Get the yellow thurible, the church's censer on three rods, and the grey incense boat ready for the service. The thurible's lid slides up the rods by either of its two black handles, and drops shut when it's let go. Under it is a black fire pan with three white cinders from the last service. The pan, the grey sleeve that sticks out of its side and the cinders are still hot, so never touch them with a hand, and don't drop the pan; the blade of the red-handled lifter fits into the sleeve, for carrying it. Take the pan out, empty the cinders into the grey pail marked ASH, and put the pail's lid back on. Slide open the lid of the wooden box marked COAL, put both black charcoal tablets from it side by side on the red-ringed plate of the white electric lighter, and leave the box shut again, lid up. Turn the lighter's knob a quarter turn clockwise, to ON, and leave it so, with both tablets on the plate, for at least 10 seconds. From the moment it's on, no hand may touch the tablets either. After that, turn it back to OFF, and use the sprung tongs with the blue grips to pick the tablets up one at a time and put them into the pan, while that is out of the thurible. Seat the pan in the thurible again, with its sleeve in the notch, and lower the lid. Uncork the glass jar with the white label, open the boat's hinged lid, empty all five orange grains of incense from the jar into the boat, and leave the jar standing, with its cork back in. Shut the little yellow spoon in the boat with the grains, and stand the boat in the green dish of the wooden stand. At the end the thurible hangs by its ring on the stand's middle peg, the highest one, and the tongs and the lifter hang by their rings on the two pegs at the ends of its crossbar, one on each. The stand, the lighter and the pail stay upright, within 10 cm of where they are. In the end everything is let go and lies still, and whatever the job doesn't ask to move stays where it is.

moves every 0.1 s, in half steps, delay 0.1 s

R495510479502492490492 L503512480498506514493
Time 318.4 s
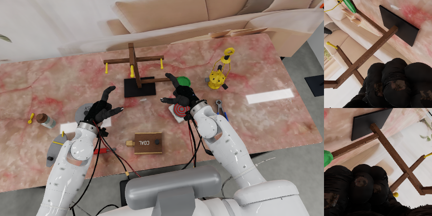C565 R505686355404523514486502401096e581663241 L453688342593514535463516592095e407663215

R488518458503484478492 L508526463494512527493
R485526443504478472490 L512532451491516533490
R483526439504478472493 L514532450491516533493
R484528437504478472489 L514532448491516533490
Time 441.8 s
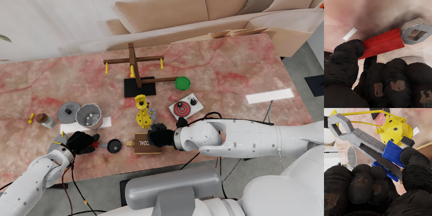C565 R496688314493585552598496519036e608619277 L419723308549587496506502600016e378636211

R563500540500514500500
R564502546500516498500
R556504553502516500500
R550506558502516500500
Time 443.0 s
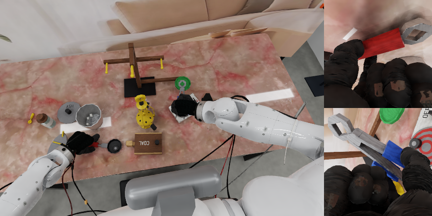C565 R522692349508584553599498489036e610617274 L419723308549587496506502600016e378636211

R511510560502510502500
R506506552502508502500
R504506541502508502500
R501502531
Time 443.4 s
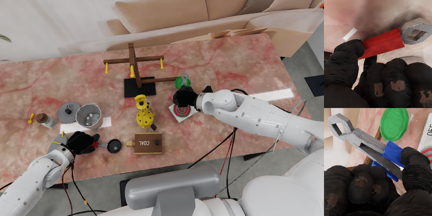C565 R524694359510584553598500482036e608619277 L419723308549587496506502600016e378636211

R500502524500504502500
R501502522
R501502518
R501502516502502500500
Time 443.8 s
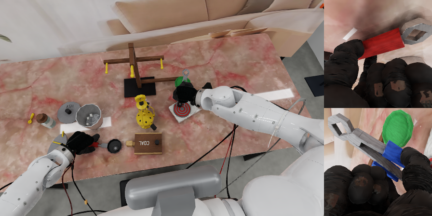C565 R524695363510584553598500480036e606621279 L419723308549587496506502600016e378636211

R501500516
R500500514502504502500
R501500516
R500502510
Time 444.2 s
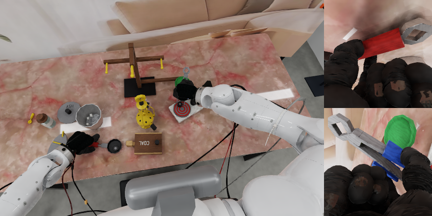C565 R525695367511584553597501478036e605621280 L419723308549587496506502600016e378636211

R499502504
hold
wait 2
R496514499502498500500
R494528497502496500500
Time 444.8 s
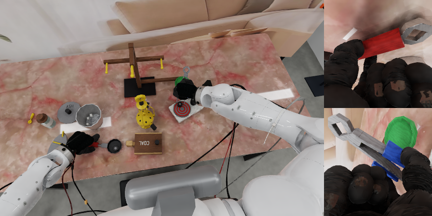C565 R524696368510583555598502479036e604623281 L419723308549587496506502600016e378636211

R495536491
R499534494
R501520496
R501510496
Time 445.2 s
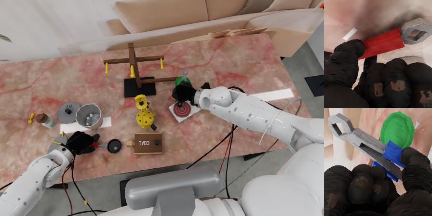C565 R524701367510583555598502479036e603624281 L419723308549587496506502600016e378636211

R499506494500498500494
R499508492500498500494
R501510492500500500486
R501508492500500498489
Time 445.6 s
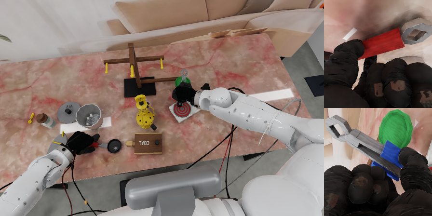C565 R523701367509583555598503480031e603624281 L419723308549587496506502600016e378636211

R501508494498500498491
R501508494498500500491
R503488494498500500491
R503470494
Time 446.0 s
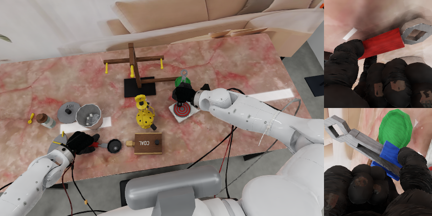C565 R524701366509583554598502480031e604624281 L419723308549587496506502600016e378636211

R502454500
R499452504
R500470502
R502488502
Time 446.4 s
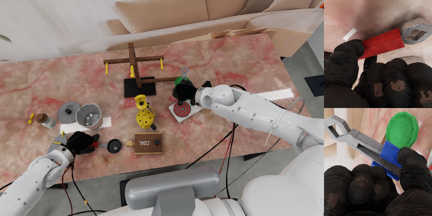C565 R523693366509583555598502480031e605621280 L419723308549587496506502600016e378636211

hold
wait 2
R490478486
R480458473502504500490
R466432460504506503490
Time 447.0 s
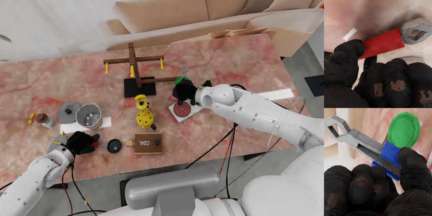C565 R522689363511583555598502478031e607620279 L419723308549587496506502600016e378636211

R459424449502506502490
R456416447504506503490
R456416447504506503490
R452418446503506505490
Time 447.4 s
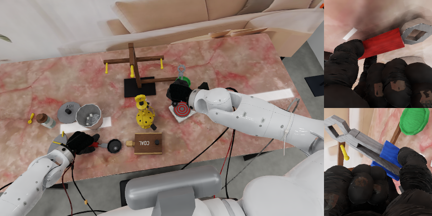C565 R515674353513583555596503472031e608617277 L419723308549587496506502600016e378636211

R448420445503508505490
R442426442504508503490
R434428441504508503490
R427434438503508505490
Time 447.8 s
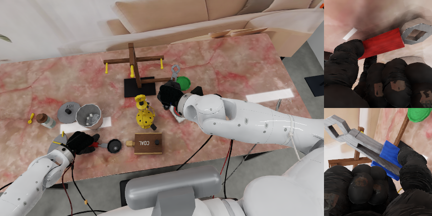C565 R505660342518582554593505463031e605619281 L419723308549587496506502600016e378636211

R423438437503508505490
R424460444501508504490e416558558
R425476450501508504490e405562554
R430490453497508504490
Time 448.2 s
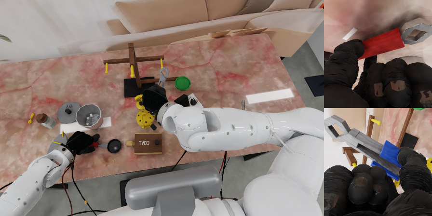C565 R492651333522581554589507454031e591627292 L419723308549587496506502600016e378636211

R430504455498506502490
R430518459498508502490
R435524462496508501490
R440534466496506499490
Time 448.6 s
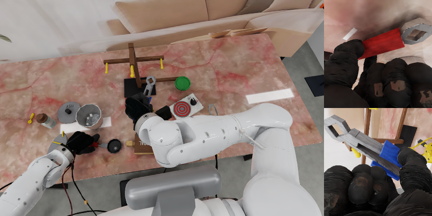C565 R479654325525582551585507447031e570637298 L419723308549587496506502600016e378636211

R441544473496508497490
R447550476496508497490
R449552478496506499490
R452560480496506497490
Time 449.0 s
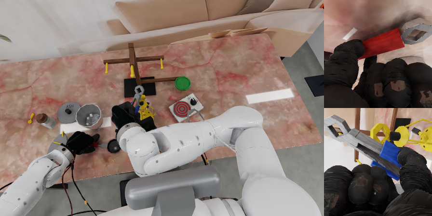C565 R468663321529583548581506442031e557642298 L419723308549587496506502600016e378636211

R458558481498506498490
R462560484498506498490
R463564488496506497490e458536469
R465564489496506497490e463536466
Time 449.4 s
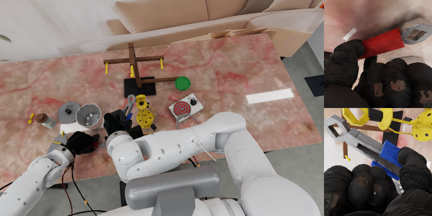C565 R462673320532582547579505439031e549647295 L419723308549587496506502600016e378636211

R468568487494506497490
R467568491496506497490
R471564493
R469564491498504498490e467526465
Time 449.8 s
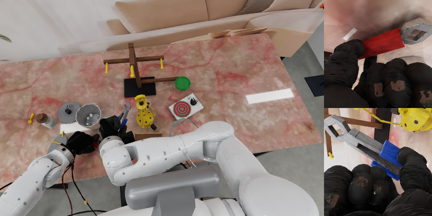C565 R454687319535583544576503435031e541652288 L419723308549587496506502600016e378636211

R469566491498506498490e464528460
R471566489496506497490
R477560492
R481558493498502498490
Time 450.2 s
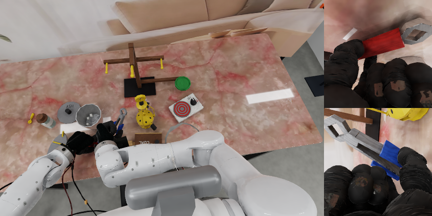C565 R449698318536583542574502433031e536655284 L419723308549587496506502600016e378636211

R491552495
R497542495
R501532496e499514478
R501528496e499514478
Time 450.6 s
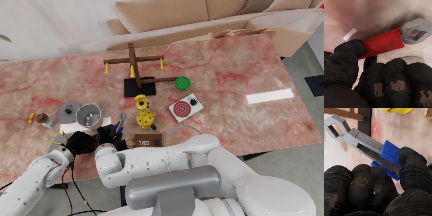C565 R448707318537583542574501432031e533657280 L419723308549587496506502600016e378636211

R501518494
R501506496
R501504494498500500514
R501504496
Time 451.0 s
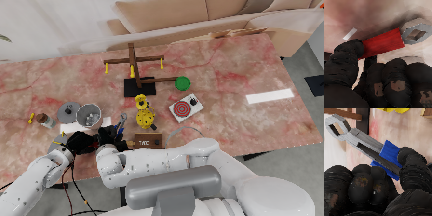C565 R448708318538583542573501432032e533658279 L419723308549587496506502600016e378636211

R501502496498500500496
R502500498500500500492
R502480500
R502460500
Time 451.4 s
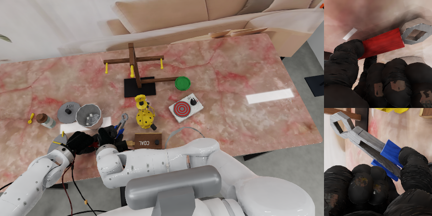C565 R449706318538583541573500432033e534658280 L419723308549587496506502600016e378636211

R498446500
R498444500
R498466502e501504496
R498488502e502506490
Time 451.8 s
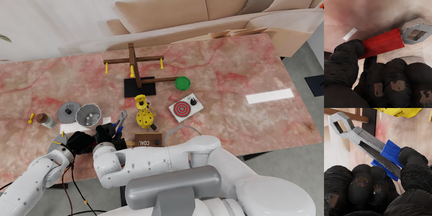C565 R449697319538583542573501432033e534657281 L419723308549587496506502600016e378636211

R501502496
hold
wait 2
R514484486500486500500
R530470476500470500500
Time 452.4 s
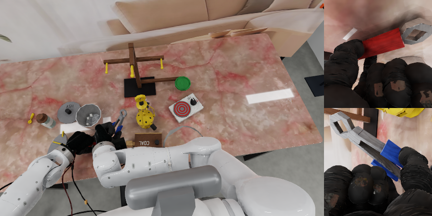C565 R450695316535583544578501437033e540657282 L419723308549587496506502600016e378636211

R544462475502462500500
R550460475504462499500
R558462477504462499500e606478521
R562464481506462499500e611468517
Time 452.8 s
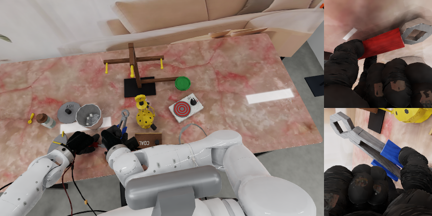C565 R458688311522582552591501459033e556654286 L419723308549587496506502600016e378636211

R572472491510468498500
R577478498513470496500
R561488499509480495500
R561496511511486496500
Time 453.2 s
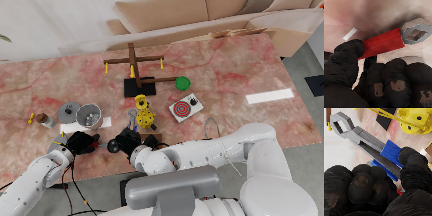C565 R472683310510577562598503480033e580644287 L419723308549587496506502600016e378636211

R566500516515484496500
R580504520515486494500
R553504512509494495500
R552510518511498496500
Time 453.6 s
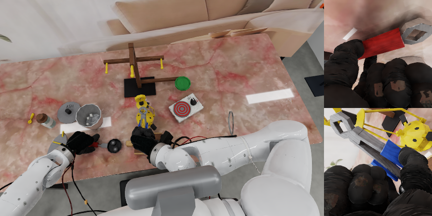C565 R483683313507572569599502488033e592636285 L419723308549587496506502600016e378636211

R557512525516496499500
R572522531517498495500
R552518520509500495500
R547516525509498497500
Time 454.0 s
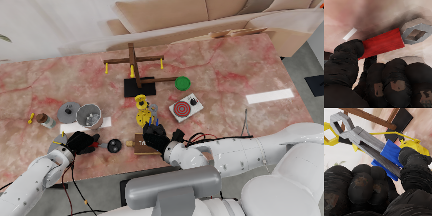C565 R493685318506564576600502491033e600630280 L419723308549587496506502600016e378636211

R551512536516496499500
R568520547519498495500
R546518529511500496500
R537514538510498498500
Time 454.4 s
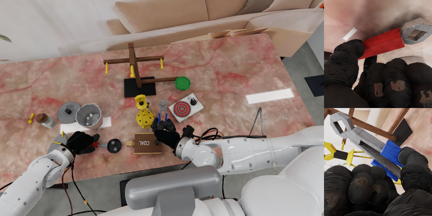C565 R502688325505555583600501493033e605625277 L419723308549587496506502600016e378636211

R532510554514494498500
R542514567517496497500
R527508545512498498500e505500491
R513506549510496498500e498506500
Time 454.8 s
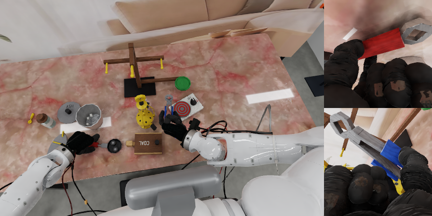C565 R508689335501547588600501498033e606623277 L419723308549587496506502600016e378636211

R503506561510494500500
R502502577512494500500
R500498553510496500500
R490496549508496499500
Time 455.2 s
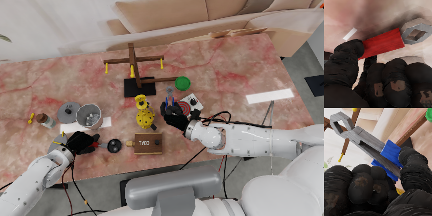C565 R508690346498541591600501502033e604625279 L419723308549587496506502600016e378636211

R480498552506494501500
R481494556506494501500
R485496544506496501500
R491496533
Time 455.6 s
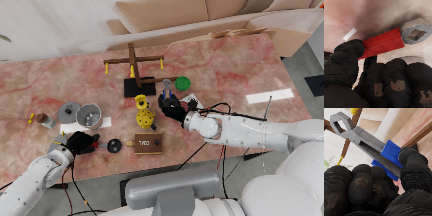C565 R505690355494537593600501506033e601626282 L419723308549587496506502600016e378636211

R490496525502498500500
R488496522
R491496521502498500500
R491496517
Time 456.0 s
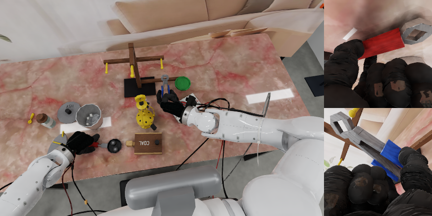C565 R503690360493537593600501508033e599627285 L419723308549587496506502600016e378636211

R493496517502498500500
R493496517
R494498515502498500500
R494498511
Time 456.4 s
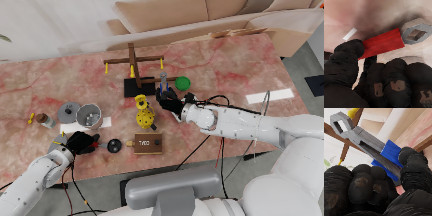C565 R502690362491536593600501509033e597627286 L419723308549587496506502600016e378636211

R497498508
R499496504
hold
hold
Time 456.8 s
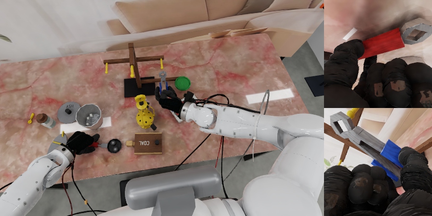C565 R501689363491536593600501509033e596628287 L419723308549587496506502600016e378636211

hold
R498498512
R496498524502500500500
R497496532
R495498532
R497498534
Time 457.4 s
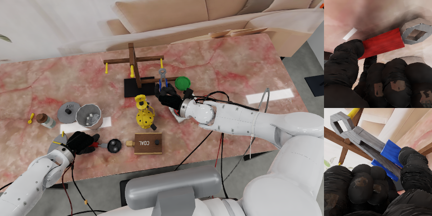C565 R501689368491535593600501509033e595628288 L419723308549587496506502600016e378636211

R497498532
R499498522
R497498518
R498500516
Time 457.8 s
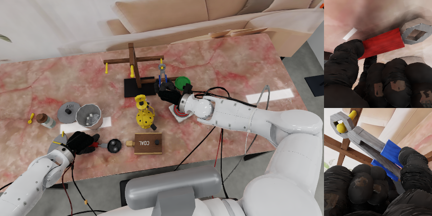C565 R501689374491535593600501509033e592629290 L419723308549587496506502600016e378636211

R497498518
R498500516
R498502516
R498504514
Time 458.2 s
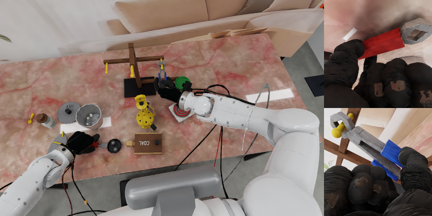C565 R500689376491535593600501509033e591629291 L419723308549587496506502600016e378636211

R498504512
R499502506
hold
hold
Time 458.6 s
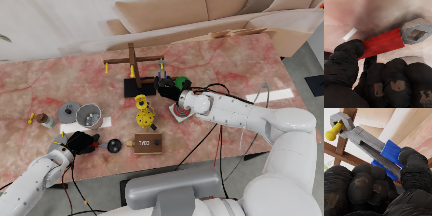C565 R500690378491535593600501509033e590629292 L419723308549587496506502600016e378636211

hold
R498494502500502502512
R497490504500502502512
R499494504500500500530
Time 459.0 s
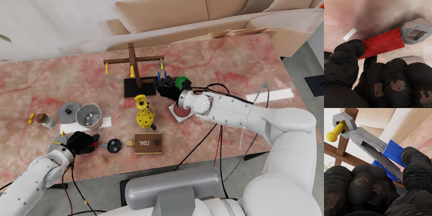C565 R500689378491535593600502509043e590629292 L419723308549587496506502600016e378636211

R502498502500500498526
R502500500500500498511
hold
R503502478
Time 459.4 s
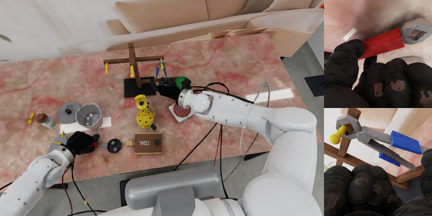C565 R500688378491535593600501509068e591629291 L419723308549587496506502600016e378636211

R506502460
R505508456
R505508470
R504504476
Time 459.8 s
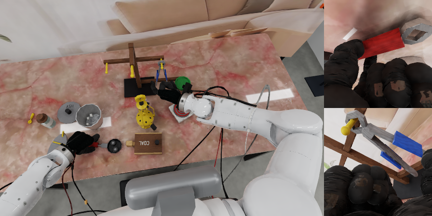C565 R500688372491534594600501509068e593628290 L419723308549587496506502600016e378636211

R504502476
R504502476
R503502480
R503502482
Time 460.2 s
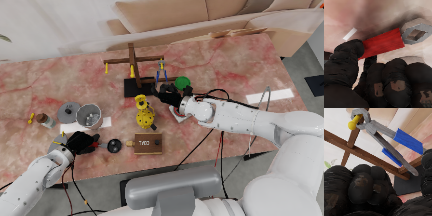C565 R501687368491534594600501509068e595627288 L419723308549587496506502600016e378636211

R503504482
R503504480
R502504484
R501504492
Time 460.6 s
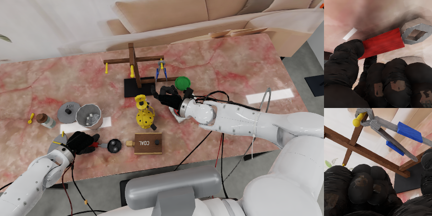C565 R501686366491534594600501509068e596627287 L419723308549587496506502600016e378636211

R503506496
R503506496
R503506496
R503506496
